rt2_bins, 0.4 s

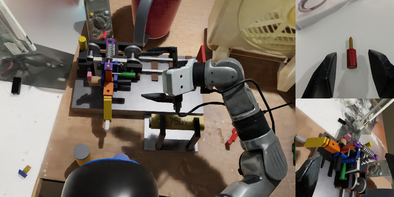R 325 -57 193, 21 90 -37, 75 10 66, 82. L 89 433 12, 75 46 -48, 53 -85 1, 37. Camera -3 -2 716, 46 -10 -88, -5 -99 9

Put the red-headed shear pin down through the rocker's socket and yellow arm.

0 128 128 128 128 128 128 1 129 128 128 129 128 128 255
